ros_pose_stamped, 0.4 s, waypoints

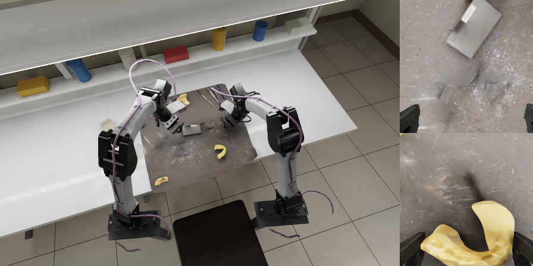R 438 -157 25, 15 22 -96, 68 -73 -5, 75. L 380 125 137, 5 -25 -97, -76 -64 13, 89. Camera -122 27 980, 47 -2 -88, -8 -100 -2
right_pose: {position: {x: 0.4380, y: -0.1570, z: 0.0250}, orientation: {x: -0.923, y: -0.361, z: -0.112, w: 0.074}}
right_gripper: {position: 0.0746}
left_pose: {position: {x: 0.3803, y: 0.1246, z: 0.1369}, orientation: {x: 0.902, y: -0.412, z: 0.078, w: 0.105}}
left_gripper: {position: 0.0891}

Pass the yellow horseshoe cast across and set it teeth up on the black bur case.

right_pose: {position: {x: 0.4241, y: -0.1217, z: 0.0893}, orientation: {x: -0.818, y: -0.490, z: -0.273, w: 0.128}}
right_gripper: {position: 0.0697}
left_pose: {position: {x: 0.3749, y: 0.1053, z: 0.1595}, orientation: {x: 0.957, y: -0.129, z: -0.016, w: 0.260}}
left_gripper: {position: 0.0895}
